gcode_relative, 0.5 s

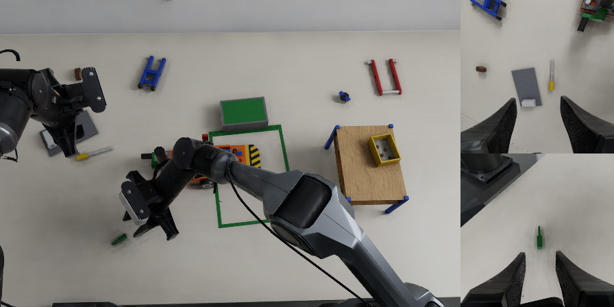R 203 201 38, -42 62 -67, 82 57 1, 37. L 378 302 179, 30 4 -95, -90 -31 -30, 54. Camera 3 3 850, 41 -1 -91, -2 -100 0

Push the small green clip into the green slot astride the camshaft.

T1 G91 G1 X-0.1 Y-0.2 Z-1.2 A-0.1 B-0.1 C0.2 S34.5
T2 G91 G1 X0.0 Y0.0 Z0.0 A0.0 B0.0 C0.0 S53.4
